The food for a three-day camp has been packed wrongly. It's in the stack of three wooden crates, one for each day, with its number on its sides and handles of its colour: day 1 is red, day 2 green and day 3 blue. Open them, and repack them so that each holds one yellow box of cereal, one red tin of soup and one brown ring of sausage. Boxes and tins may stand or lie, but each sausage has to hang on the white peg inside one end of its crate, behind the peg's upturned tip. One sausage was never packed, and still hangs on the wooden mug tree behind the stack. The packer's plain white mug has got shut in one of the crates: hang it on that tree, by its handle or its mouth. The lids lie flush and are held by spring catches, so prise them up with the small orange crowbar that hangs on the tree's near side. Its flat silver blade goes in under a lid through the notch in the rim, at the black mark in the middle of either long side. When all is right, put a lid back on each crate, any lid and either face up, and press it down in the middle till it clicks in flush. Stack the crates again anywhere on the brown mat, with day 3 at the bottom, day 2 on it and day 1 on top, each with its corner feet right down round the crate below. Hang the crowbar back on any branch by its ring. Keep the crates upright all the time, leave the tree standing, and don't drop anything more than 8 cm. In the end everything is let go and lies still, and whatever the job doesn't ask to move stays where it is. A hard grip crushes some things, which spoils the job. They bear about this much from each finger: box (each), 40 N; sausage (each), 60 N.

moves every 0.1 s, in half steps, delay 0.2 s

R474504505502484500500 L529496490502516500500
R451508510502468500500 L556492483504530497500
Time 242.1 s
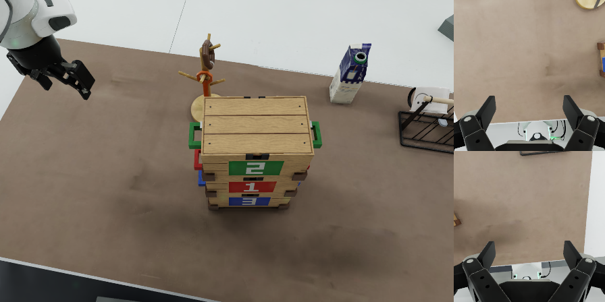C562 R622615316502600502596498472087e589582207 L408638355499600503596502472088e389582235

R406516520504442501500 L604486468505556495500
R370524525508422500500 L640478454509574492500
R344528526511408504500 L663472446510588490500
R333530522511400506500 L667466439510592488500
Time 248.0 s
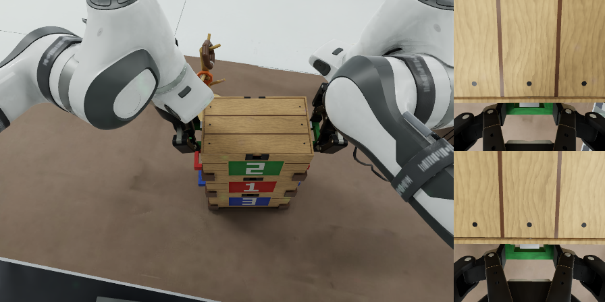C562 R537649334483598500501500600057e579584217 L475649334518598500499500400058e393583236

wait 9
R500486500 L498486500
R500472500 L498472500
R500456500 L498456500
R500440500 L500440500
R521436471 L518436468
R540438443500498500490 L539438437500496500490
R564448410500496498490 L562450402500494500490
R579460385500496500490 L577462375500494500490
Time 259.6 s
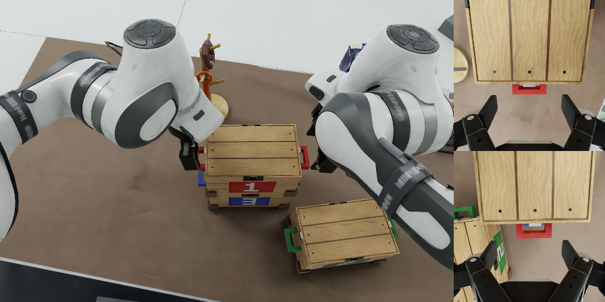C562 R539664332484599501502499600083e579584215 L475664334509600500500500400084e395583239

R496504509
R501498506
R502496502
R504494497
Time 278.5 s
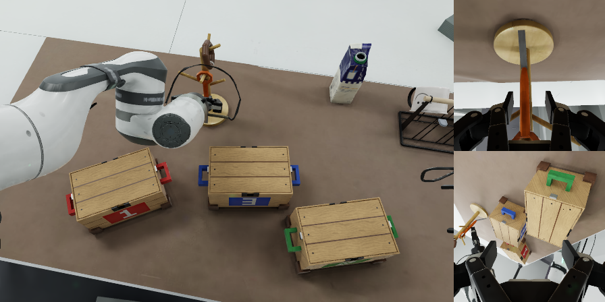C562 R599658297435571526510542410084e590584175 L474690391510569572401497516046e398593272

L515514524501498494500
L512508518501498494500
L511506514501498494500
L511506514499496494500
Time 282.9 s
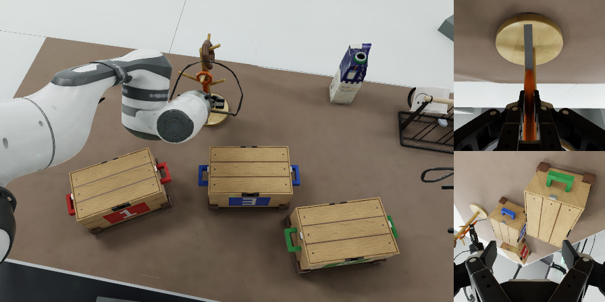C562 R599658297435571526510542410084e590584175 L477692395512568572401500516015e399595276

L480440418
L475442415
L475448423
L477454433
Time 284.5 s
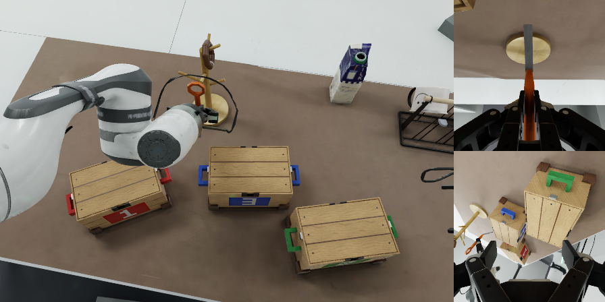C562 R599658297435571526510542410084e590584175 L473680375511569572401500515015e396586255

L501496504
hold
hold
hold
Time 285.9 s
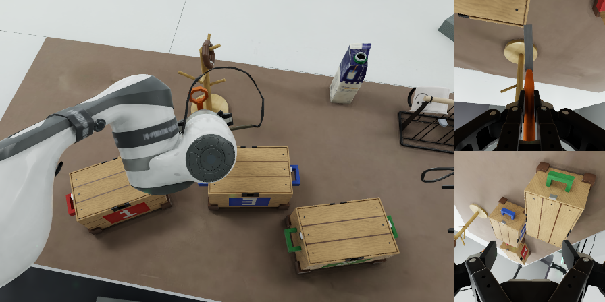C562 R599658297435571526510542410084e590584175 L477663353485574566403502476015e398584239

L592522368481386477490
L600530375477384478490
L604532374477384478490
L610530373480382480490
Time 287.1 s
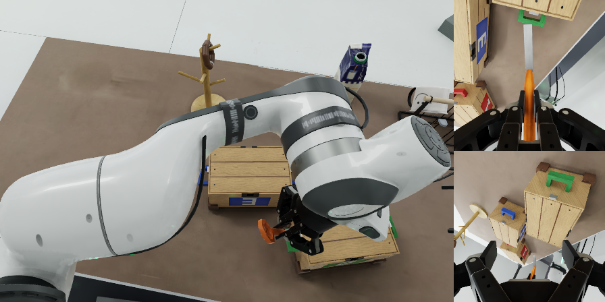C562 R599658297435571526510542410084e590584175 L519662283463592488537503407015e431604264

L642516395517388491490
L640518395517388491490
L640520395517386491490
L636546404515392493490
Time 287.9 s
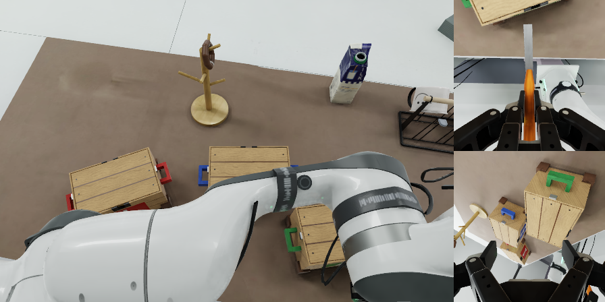C562 R599658297435571526510542410084e590584175 L559664248499598480599499488015e441609255

L528624527507476507490
L506588552509486504490
L496556564509490504490
L492534551511492504490
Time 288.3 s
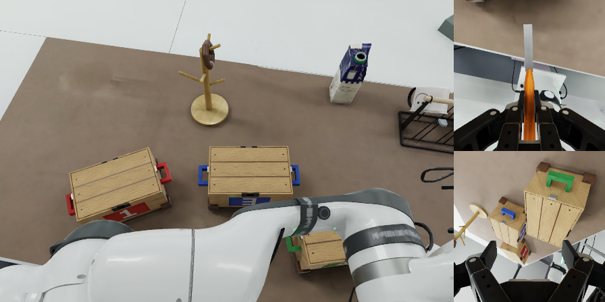C562 R599658297435571526510542410084e590584175 L569679244503598479600499507015e447614254

L490526534509494504490
L492526520509498504490
L492526514509498504490
L492526512509498504490
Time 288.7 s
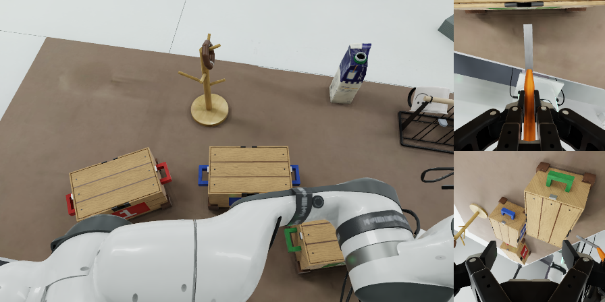C562 R599658297435571526510542410084e590584175 L569682250503598479600499510015e447615256

L492526512509498504490
L492524512509498504490
L496518509509498502490
L499510506506496501490
L500504502
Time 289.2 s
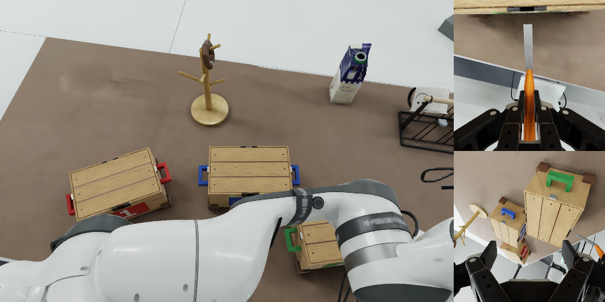C562 R599658297435571526510542410084e590584175 L568683251502598481600500509015e447615256

hold
hold
L498496500
L498496500
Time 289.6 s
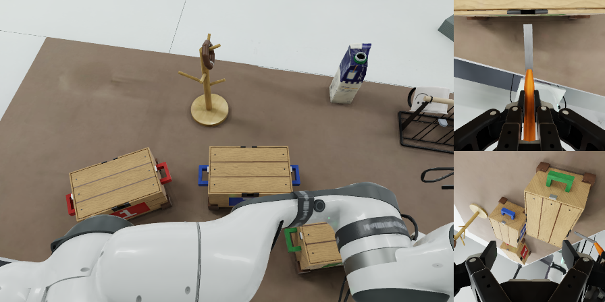C562 R599658297435571526510542410084e590584175 L568685252502599483599500511015e447615255

hold
hold
hold
hold
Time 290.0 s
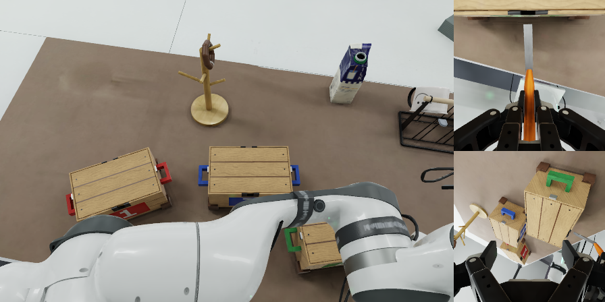C562 R599658297435571526510542410084e590584175 L568685252502599484599500511015e447615255

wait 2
L499500506
L498498511
L497498515
L497498517
L497498517
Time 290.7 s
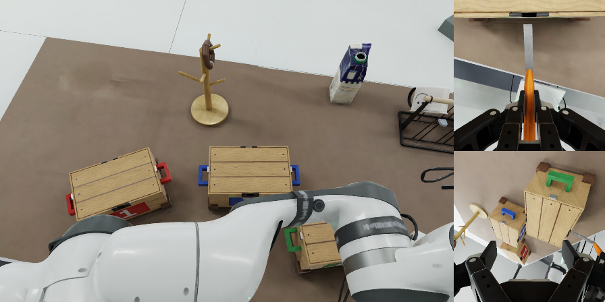C562 R599658297435571526510542410084e590584175 L568685252502599484599500511015e447615255

L497498515
L498498513
L498498511
L498498509
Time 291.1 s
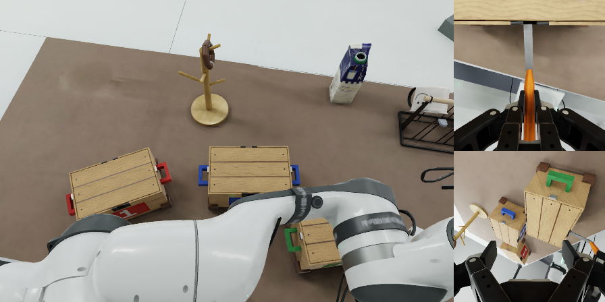C562 R599658297435571526510542410084e590584175 L567685254502599485599500512015e446615256

L498498509
L499498506
L499498506
L499498506
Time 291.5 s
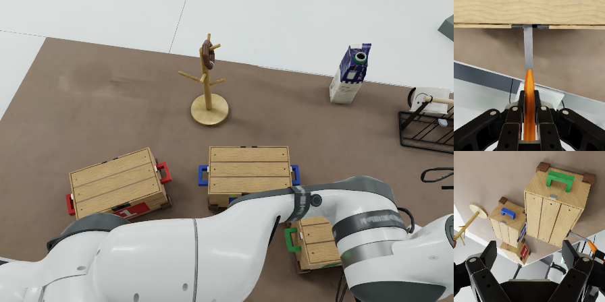C562 R599658297435571526510542410084e590584175 L567685255502599485599500513015e446615256

L499498506
L499498506
L499498504
L499498504
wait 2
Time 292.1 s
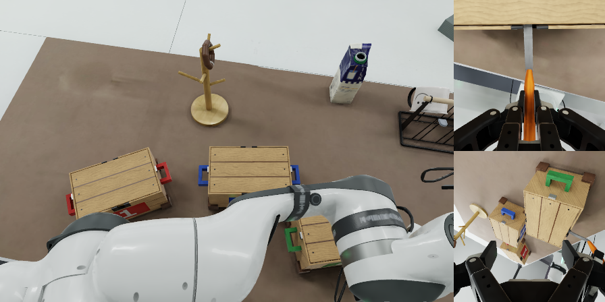C562 R599658297435571526510542410084e590584175 L567685256502599485599500511015e446615256

hold
hold
L499500496
L499500496
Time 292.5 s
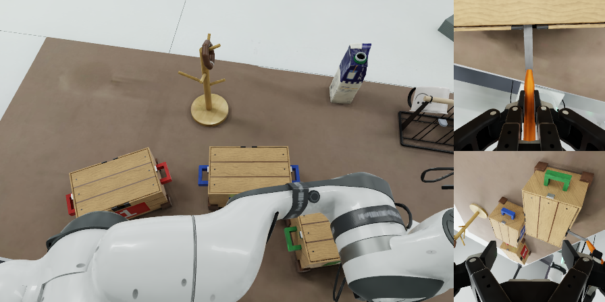C562 R599658297435571526510542410084e590584175 L567685257502599484599499511015e446615257

L499500496
R500500508500498500461 L502506500498496502490
R499500515500496500461 L505510503
R499500515500496500464 L505514503
R498500511502496500481 L505518503
R495500507 L505522503
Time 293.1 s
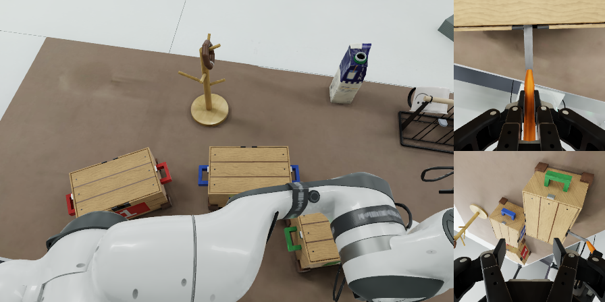C562 R600658297435572526510542410055e590584176 L567685256502599484599500511015e446615257

R494498503 L505524503
R494496503 L505524505
R494496503 L505522507
R494496503 L505520505506496501490
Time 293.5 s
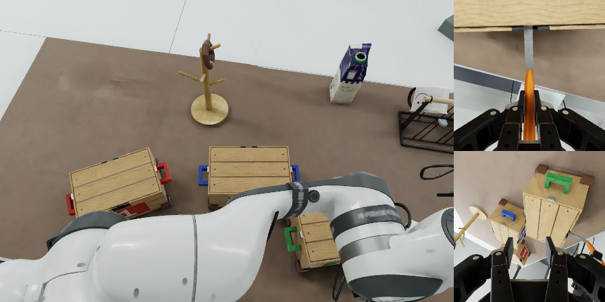C562 R600658298435572525511541409045e590583177 L567686257502599484599500511015e446615257

R494498501 L507520505513498502490
R496498501 L506522509519498502490
L505526515525498503490
L504522520525496501490
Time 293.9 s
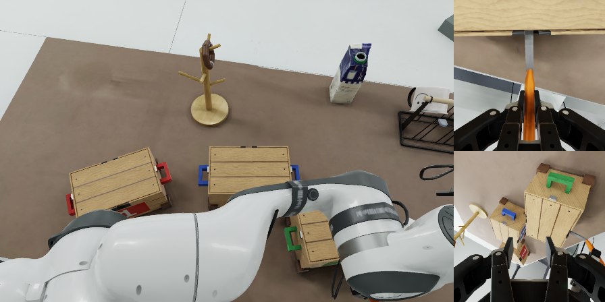C562 R599658298435572525512542410045e590583177 L567687258501599485599501511015e446615257

L504518522521496502490
L503516526518496500490
L502514530518498500490
L503516524522498500490
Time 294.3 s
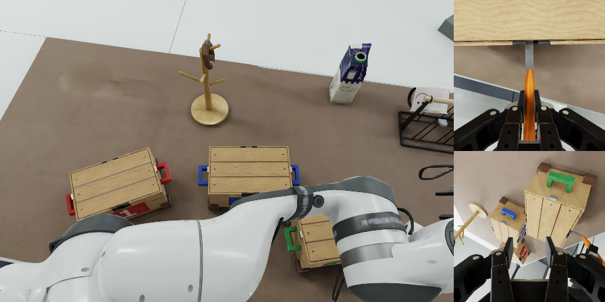C562 R599658298435572525512542410045e590583177 L566689261500600492599501511015e447616256

L505518513529498501490
L507522503537498501490
L507526495543498502490
L507530495547498503490
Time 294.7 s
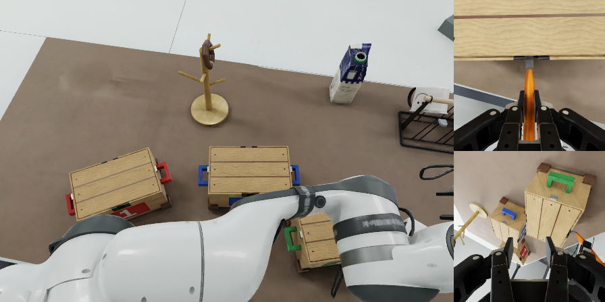C562 R599658298435572525512542410045e591583177 L566690265499600498599502512015e447616255

L505532495547498503490
L504532497545500503490
L504534497543500502490
L504528499531500502490
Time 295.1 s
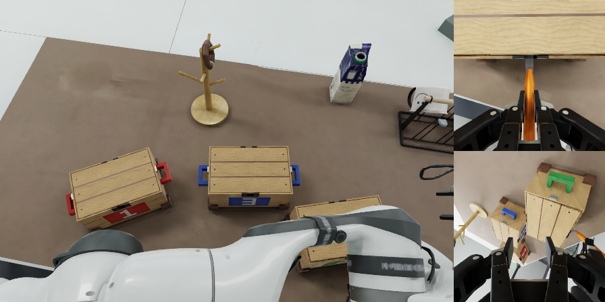C562 R599658298435571525512542410045e591583177 L566693264496598520599502512015e449616249

L504522499520498500490
L504500501506498499490
L507478503495498497490
L506458501491498498490
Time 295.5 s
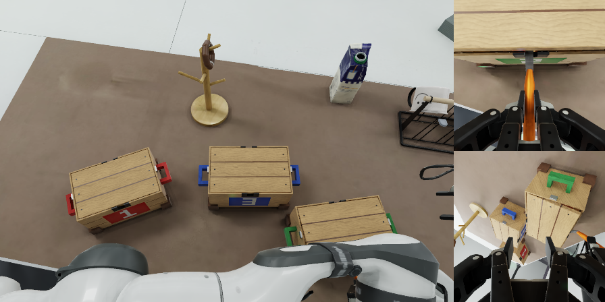C562 R599658298435571525512542410045e591583177 L566694263495595532599502512015e450616245

L506440497487498496490
L501426496487500496490
L497418496485502495490
L488420502489502496490
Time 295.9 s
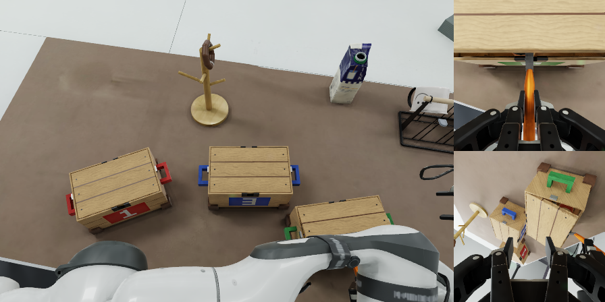C562 R599658298435571525512542410045e591583177 L566690265495596529599502513015e450616246

L483426507493502497490
L478436512
L476444515
L479456518
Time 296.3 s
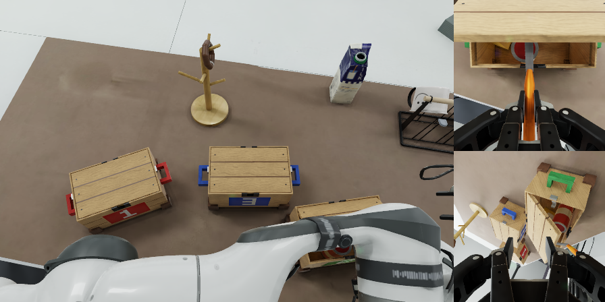C562 R599658298435571525512542410045e591583177 L564680268496597525599501513015e447613248

L480464520
L483474518
L488480513
L492488502
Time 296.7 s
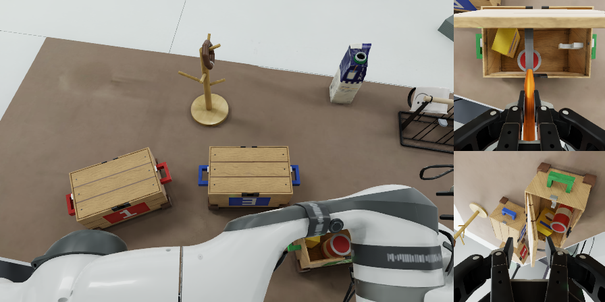C562 R599658298435571525512542410045e591583177 L562673273496597525599500513015e445611249

L495494493
L497496486
L497496486
L497496486
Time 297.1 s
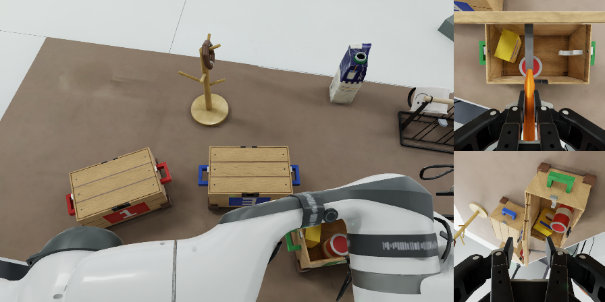C562 R599658298435571525512542410045e591583177 L561672275496597525599501513015e444610249

L497496486
L498496488
L498498490
L497500494
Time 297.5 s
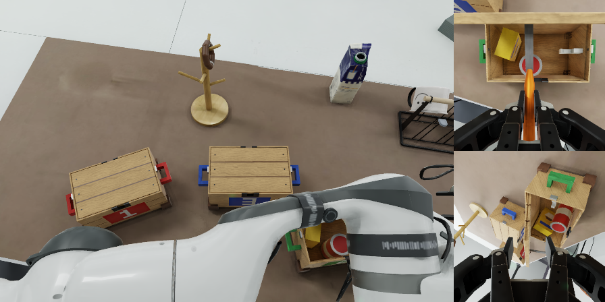C562 R599658298435571525512542410045e591583177 L561671274496597523599501513015e444610249

L497500496
hold
hold
L502502502
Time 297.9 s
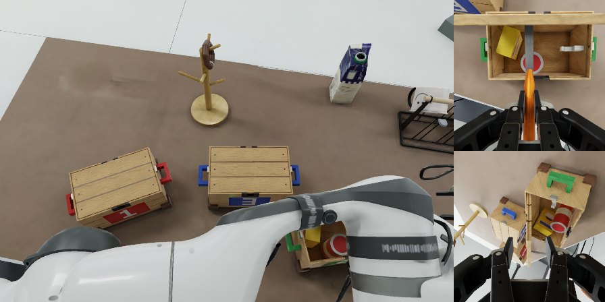C562 R599658298435571525512542410045e591583177 L560671273496597523599501513015e444609249

L505502503
L505502503
L505502503
L504502501
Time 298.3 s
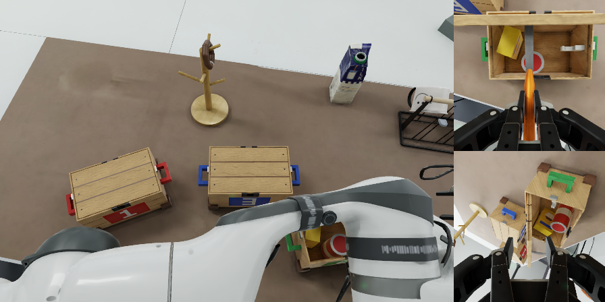C562 R599658298435571525512542410045e591583177 L560671273496597523599501512015e443609249

hold
hold
hold
R476506501498500500495
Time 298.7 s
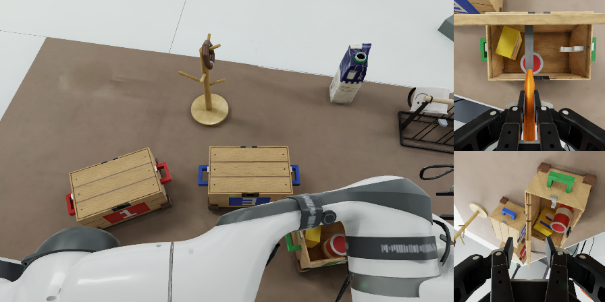C562 R599658298435571525512542410045e591583177 L560671274497597524599500512015e443609249

R451512501496500501495
R425520504
R407528504494502499500
R412540507495506497500
R420548509495508497500
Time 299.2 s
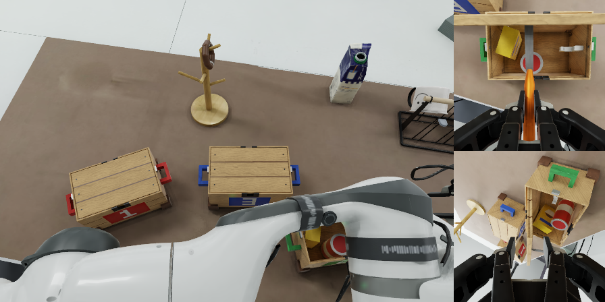C562 R594658299434571523514542410040e590583177 L560671273497597524599500512015e443609249

R437550510498508498500
R449552510498508500500
R469538508500508500500
R483526505500506500500
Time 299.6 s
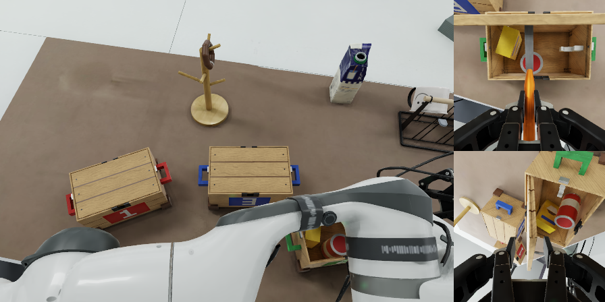C562 R583664300434572521515540410040e589583177 L560671273497597524599500512015e443609249

R491516504500506498500
R495512505
R495512505
R495512505
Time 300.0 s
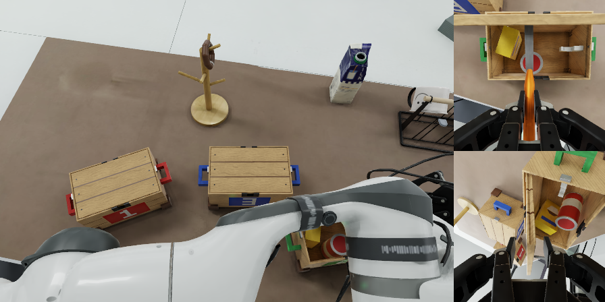C562 R580666300434572522514540409040e589583177 L560671273497597524599500512015e443609249

R494510503
R496506501
R498502498
hold
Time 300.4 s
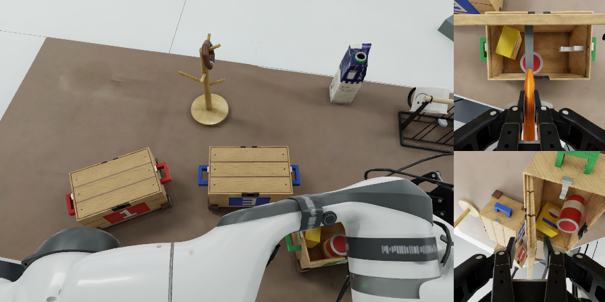C562 R580668301435573523513540409040e589583177 L560671273497597524599500513015e443609249

hold
hold
hold
hold
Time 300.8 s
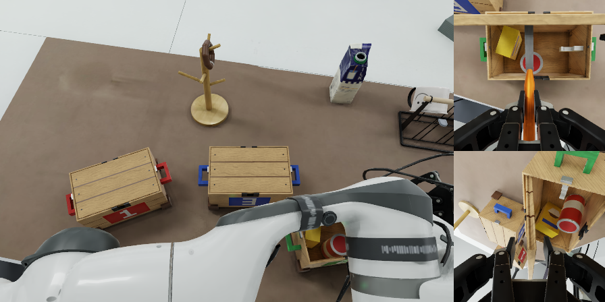C562 R579668301435573523512540409040e589583177 L560671273497597524599500513015e443609249

hold
hold
hold
hold
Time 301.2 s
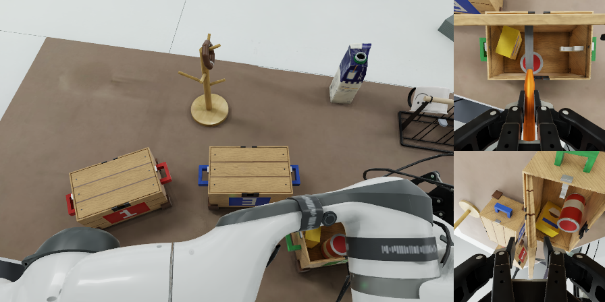C562 R579668301435573523512540409040e589583176 L560671273497597524599500513015e443609249

R502502500500500500460
R502502500500500500460
R500500500500500500463
R500500500500500500480
R500500500500500500489
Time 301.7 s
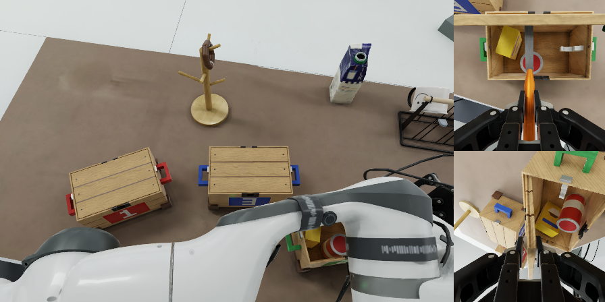C562 R579668301435573523512540409015e589583176 L560671273497597524599500513015e443609249

R500500500500500500489
R500500500500500500489
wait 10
L500502480
L502506459
R500482500 L487504431
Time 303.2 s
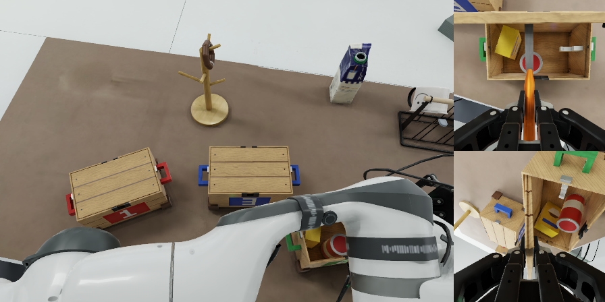C562 R579668301435573523512540409011e589583176 L561671273497597524599500513015e444609249

R500462498 L469502414
R500438500 L420504446490502500490
R500416502 L373502488482506500490
R533426532504498501490 L335502542475508499490
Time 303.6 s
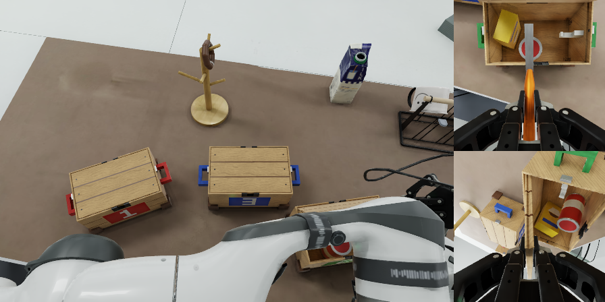C562 R579667301435573524511540409011e589583176 L561672264497597522599500512015e442608247

R565448563508498500490 L307504576473510497490
R584498585510498500490 L295510587471512498490
R589538601509494502490 L294518581471512498490
R564584600505494503490 L298524572473512499490
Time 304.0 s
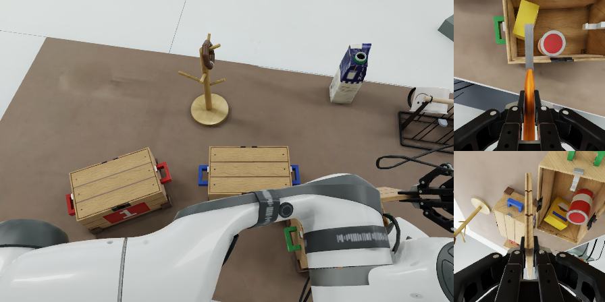C562 R583657304435571528509544411011e589584176 L547672268499600507600500509015e429597249

R539612594502494500490 L305526567473512499490
R517626578500494498490 L331540555477510498490
R504622562500492498490 L356554544479510498490
R503612544500494498490 L403564533489506498490
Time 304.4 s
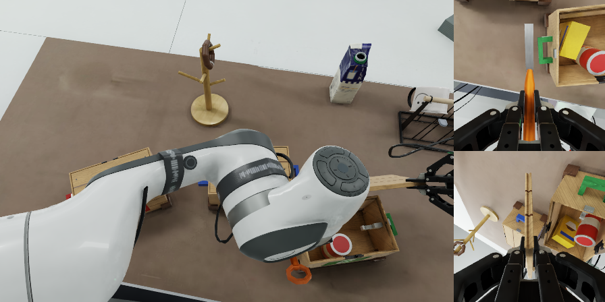C562 R591667314434569531508547412011e591582189 L521674281499599490600501503015e411588247

R504604532502494498490 L440566526495504497490
R506590521 L464550525
R505578513 L477532529
R504560509 L482520522
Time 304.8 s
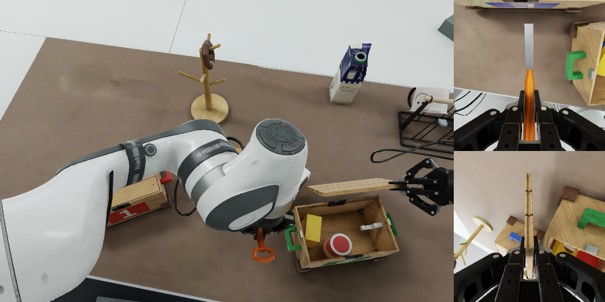C562 R591684319434570529509546412011e592582203 L509681288499599483600501500015e406586246

R502546508 L485514515
R502534508 L487512507
R502528508 L488510502
R502522508 L488508500
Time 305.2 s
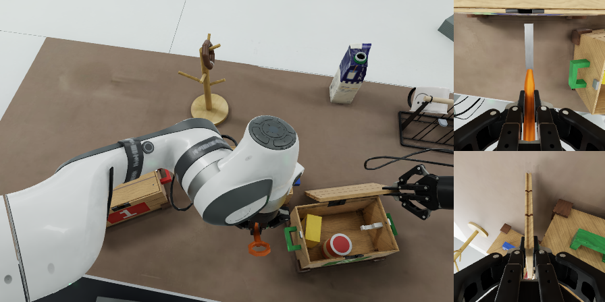C562 R592692319434570529510546411011e592582208 L508683291500599483600500501015e406586247

R501520506 L488508500
R501518506 L489508498
R501518506 L491504496
R501518506 L495500495
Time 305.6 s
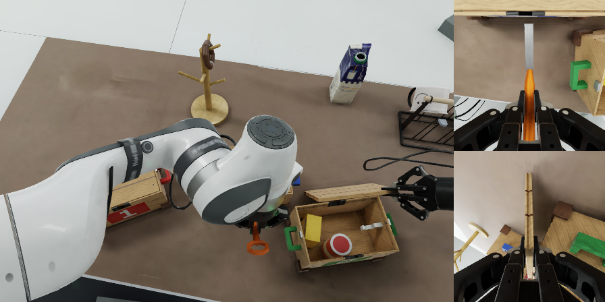C562 R592694319434569530509546412011e592582209 L507684292500599483600500500015e406586247

R501518506 L497496494
R503516506 L497494496
R503514504 L495494497
R503508506 L496494499
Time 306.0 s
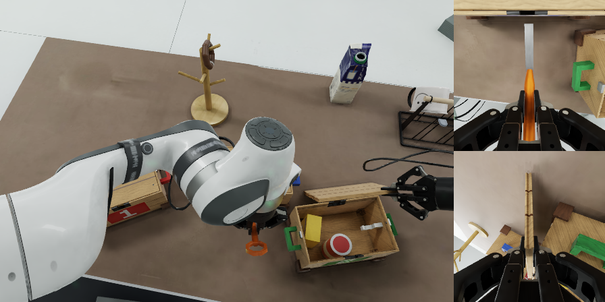C562 R592694319434569530510547412011e592582210 L507685292500598483600500499015e406586247

R501500506 L496496499
R501500506
R501500506
R503500504
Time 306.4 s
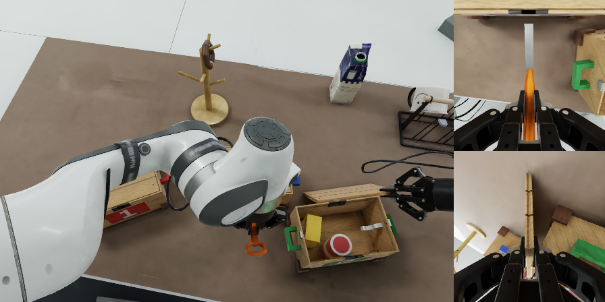C562 R592696319434570529511547412011e592583211 L506685291500599483600500499015e405586247

hold
hold
hold
hold
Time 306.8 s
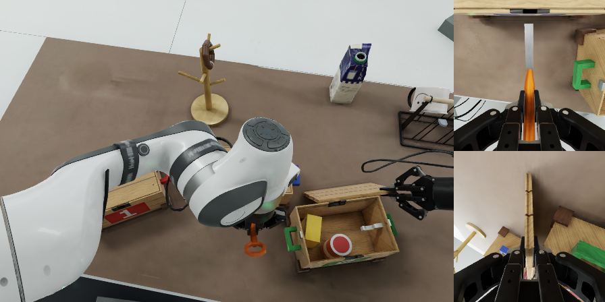C562 R592696320434570529512547413011e592583211 L506684291500599483600500499015e405586246

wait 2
L501500506
L500500512500500502490
L501500516
L502500520
L504500520
L504500520
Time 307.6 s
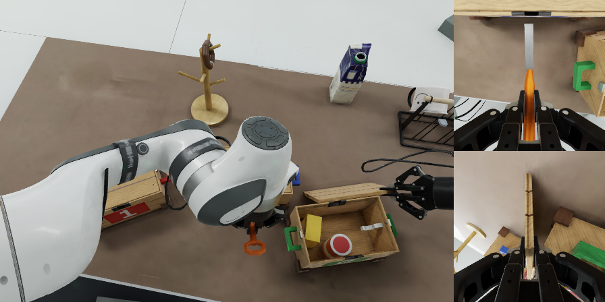C562 R592696320434570529512547413011e592583212 L506684292500599483600500500015e405586247

L506500519
L508500519
L508500519
L510500518
